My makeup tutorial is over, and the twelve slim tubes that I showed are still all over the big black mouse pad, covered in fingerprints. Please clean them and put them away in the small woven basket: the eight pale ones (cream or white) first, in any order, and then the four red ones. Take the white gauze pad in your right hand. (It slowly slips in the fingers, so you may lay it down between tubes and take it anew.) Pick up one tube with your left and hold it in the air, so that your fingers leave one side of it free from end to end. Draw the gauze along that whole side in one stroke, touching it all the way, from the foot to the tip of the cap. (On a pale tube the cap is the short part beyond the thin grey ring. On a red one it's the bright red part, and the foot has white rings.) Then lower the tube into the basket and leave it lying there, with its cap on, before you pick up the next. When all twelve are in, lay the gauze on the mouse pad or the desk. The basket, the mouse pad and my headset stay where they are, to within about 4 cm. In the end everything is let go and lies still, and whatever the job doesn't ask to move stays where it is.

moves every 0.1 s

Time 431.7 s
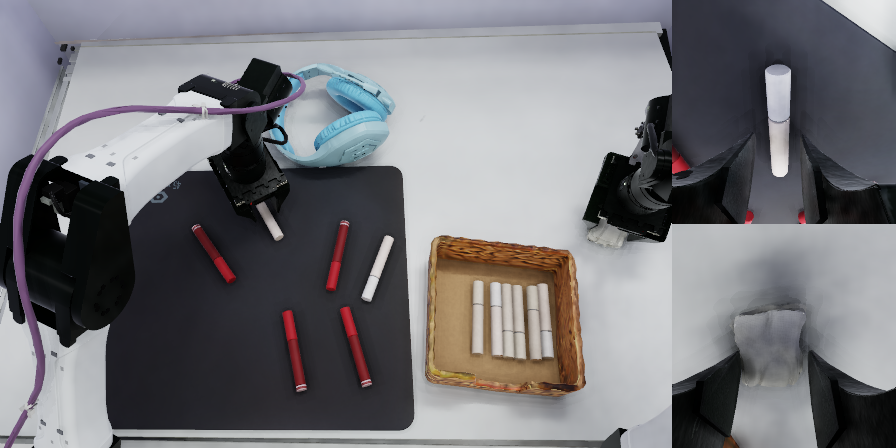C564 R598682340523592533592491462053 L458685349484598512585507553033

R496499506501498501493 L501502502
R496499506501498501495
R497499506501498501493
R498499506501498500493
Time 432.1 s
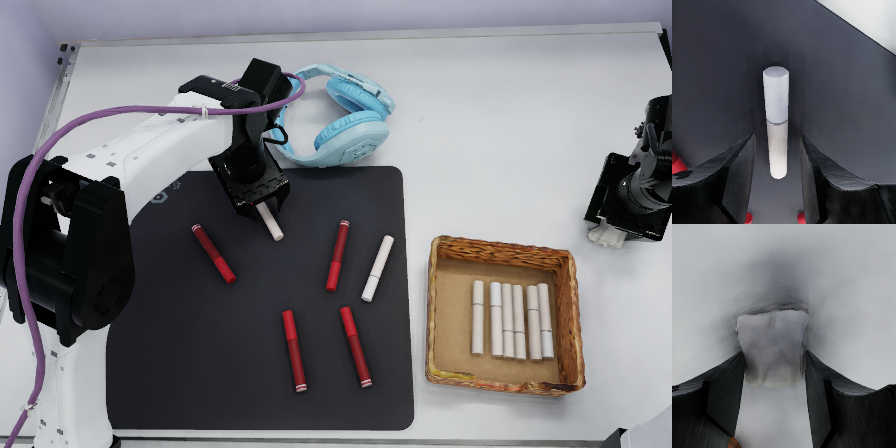C564 R598682340522592533592492462046 L458685349484598513585507553033

R498499505501498500495
R499498505501498500493
R499498505501498500493
R499498505501498500495
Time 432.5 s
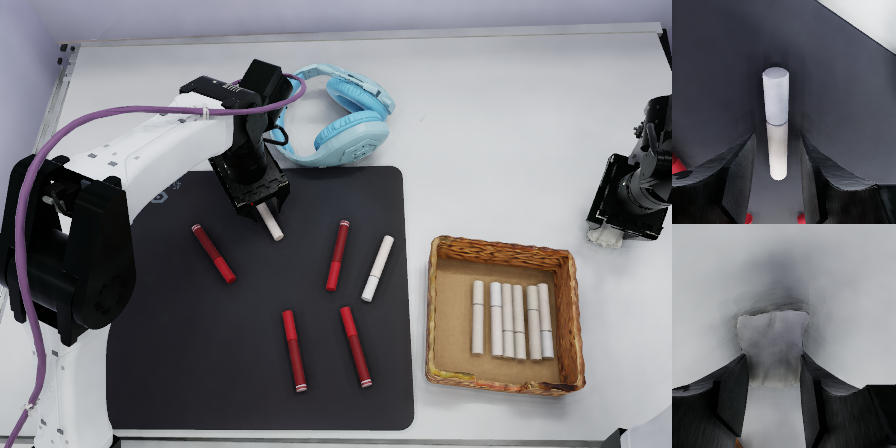C564 R597683340521592534592493462039 L458686349484598512585507553033

R499498505501498499493
R499498505501498499495
R500498505501498499462 L500500500500500500466
R500498505501498499462 L500500500500500500466
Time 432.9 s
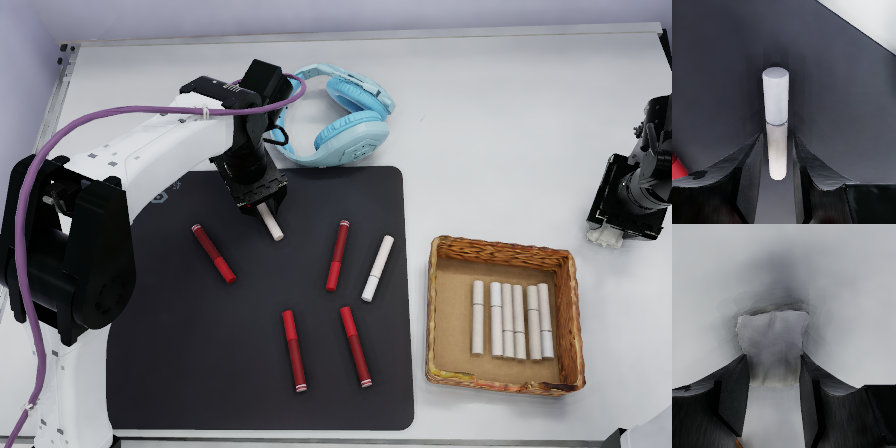C564 R597683340521592534592493462038 L458686349484598512585507553018

R500498505501498499463 L500500500500500500478
R500498505 L499500500500500500487
R500498505 L499500500500500500487
R500498505 L499500500500500500487
R500489507
R500479508
R499455518506502501490 L500490500501501500490
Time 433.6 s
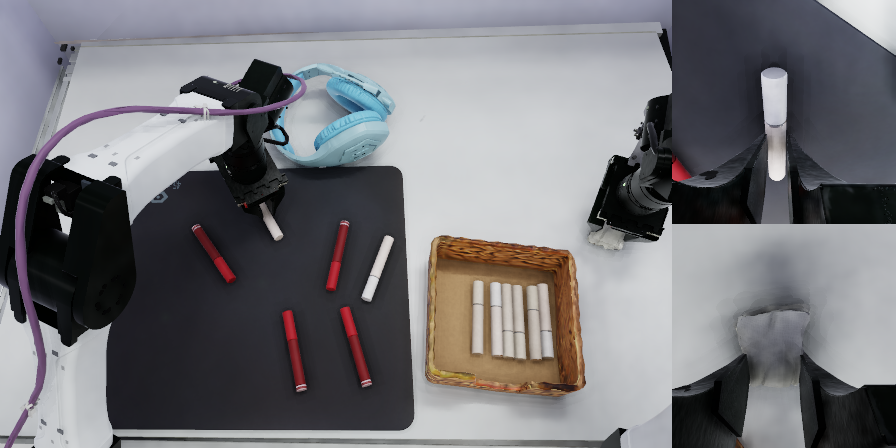C564 R597682338521593530592491462038 L458686349484598512585507553014

R498432530512506503490 L501480500501503499490
R494418557528515509490 L509463498507519497490
R491412576541524514490 L515446497513535494490
R475418586551527524490 L522436495521551492490
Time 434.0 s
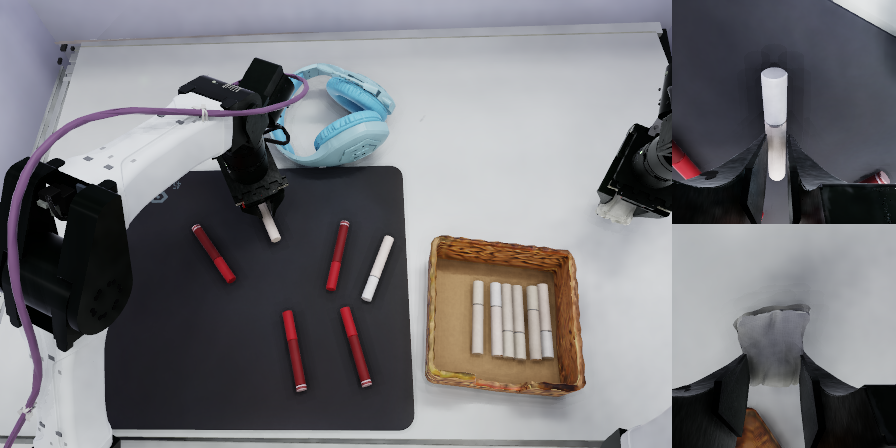C564 R598670346522591536586499448038 L460682348487598516591505540014

R461421596559527531490 L526432494528562491490
R431418599563520539490 L526439496534566494490
R405414594565513545490 L526449499538568496490
R381406575564503552490 L526456501543567500490
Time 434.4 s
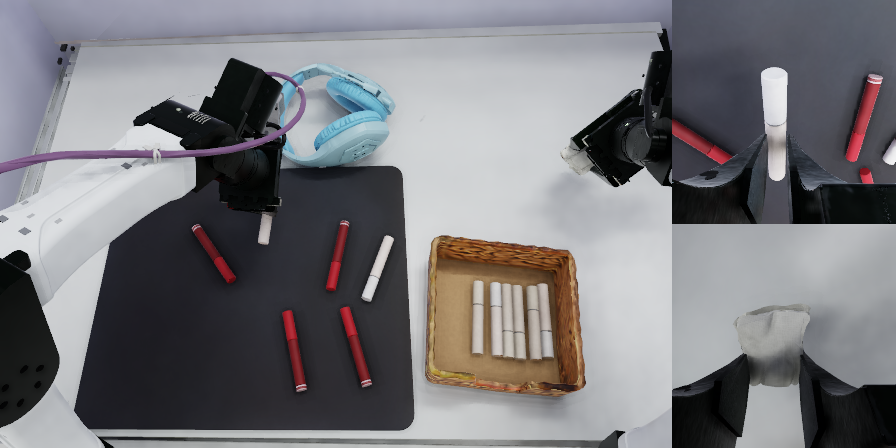C564 R584665364513575564564543437038 L468668344510591540599496483014

R371393560564497558490 L527455503547566502490
R373384533558491560490 L528450503552564504490
R377376513554486560490 L529443503556562504490
R382379492546480553490 L528440500561558506490
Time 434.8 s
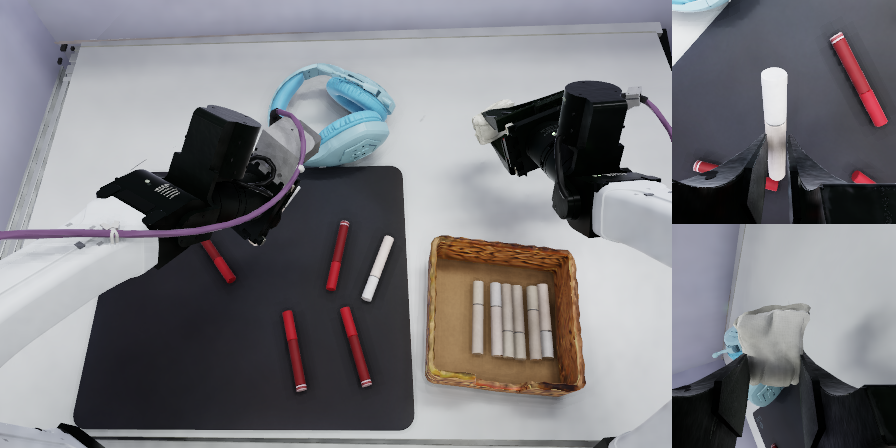C564 R550658370485548586533585458038 L475660339536574557573516434014

R387386477539476545490 L527438496564555507490
R397398469531474533490 L525436490568551509490
R404410464526474524490 L525433485570548509490
R413422460522475517490 L521430478573544509490
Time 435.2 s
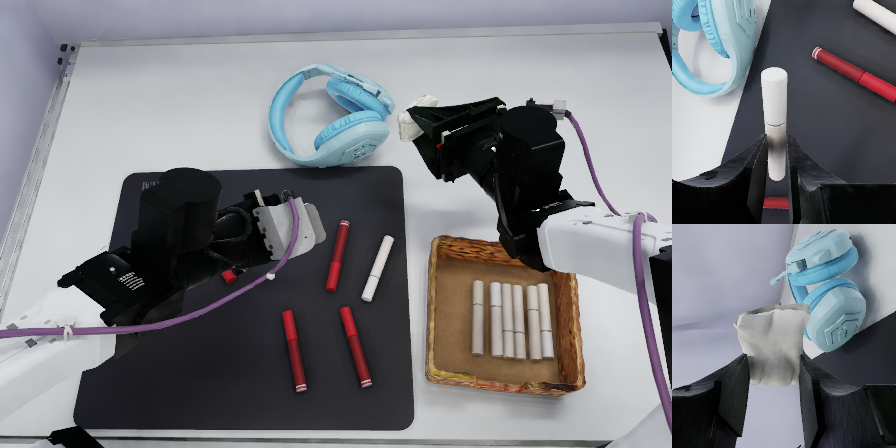C564 R521648364459529587516596475038 L481650330560546565534558426014

R420431456519476513490 L519429472575540509490
R428436454518477512490 L515432470571534507490
R433439453516478511490 L513435469566528506490
R440440454516479512490 L510440471558522504490
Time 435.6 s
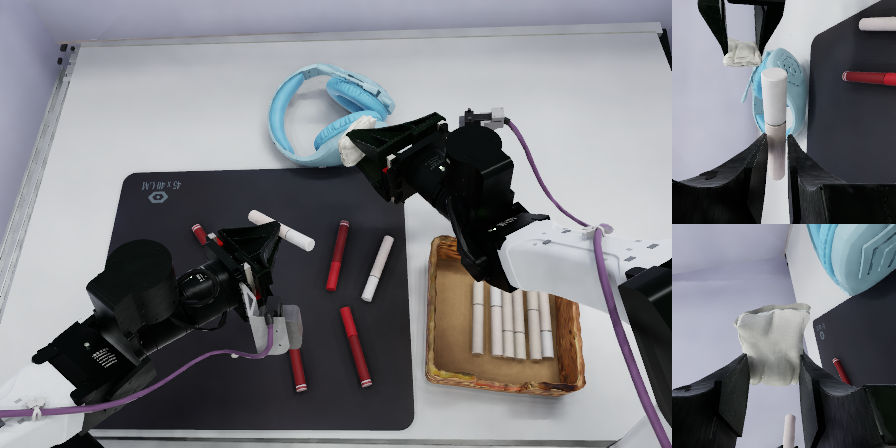C564 R501646353444527579517596479038 L483641318578518560508592462014

R444441454515480512490 L508446471552517502490
R450441456515481512490 L506455479538512500490
R455441457515482512490 L506463486527508498490
R460442460514483512490 L505468493518506497490
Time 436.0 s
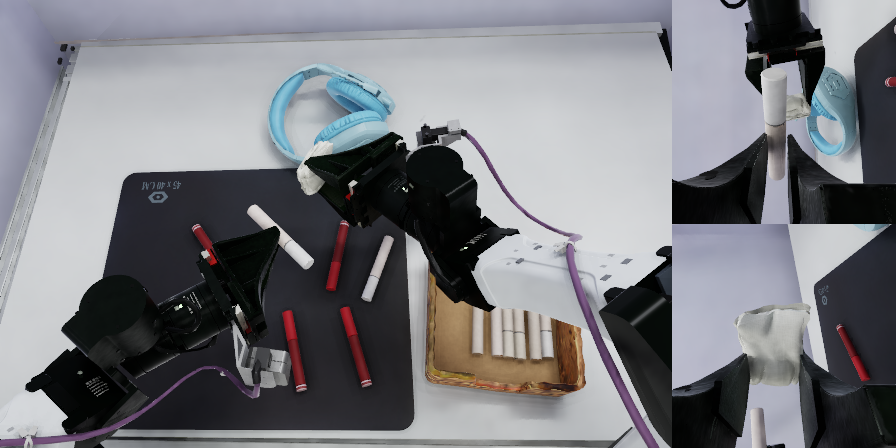C564 R489646344435526572519596481038 L485635312584504555503599488014

R463442461514484513490 L504474494513504497490
R468442464514485513490 L503479495510504497490
R471442466514486513490 L502481495509503497490
R476442472513488513490 L501483496507503497490
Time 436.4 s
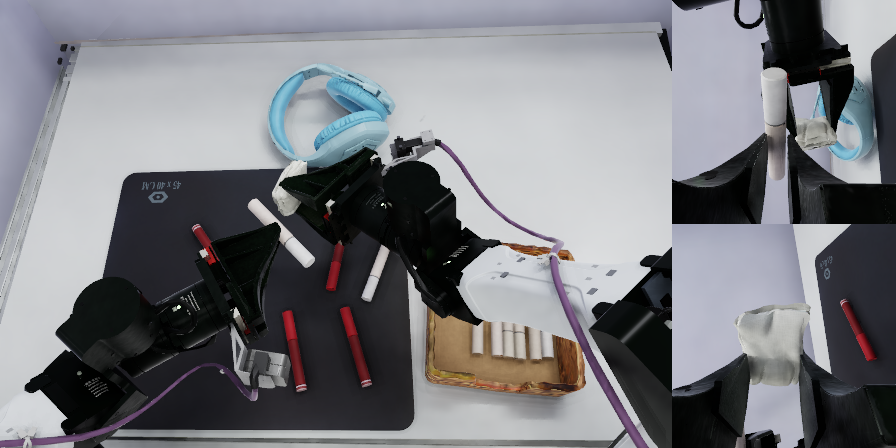C564 R481646336429526565520596483038 L485630311585499552504600496014

R480442475513489514490 L501489497505502498490
R482442478513490514490 L500495498
R483442479513490514490
R485442481513491514490 L499503501
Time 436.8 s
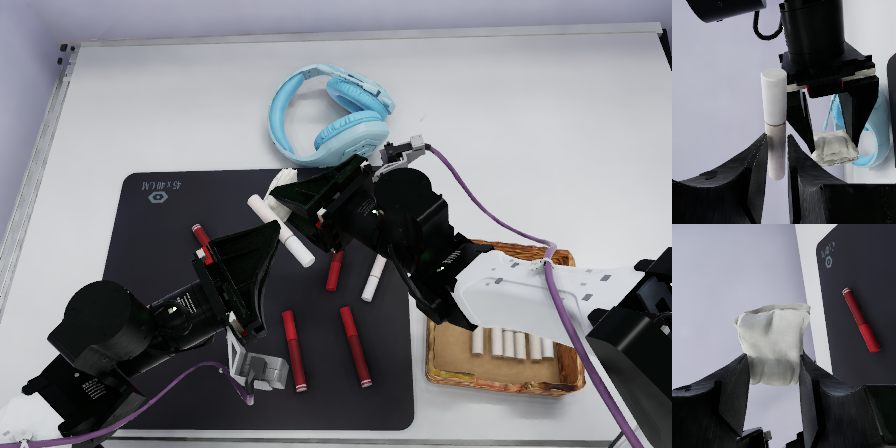C564 R478646333427526563521597484038 L486627310586495550506600500014

R487442483513491514490 L499503501
R489442485513492514490 L499503501
R489442486513492514490 L499503501
R490443486513492514490 L499503501
R490443486513492514490 L499502502
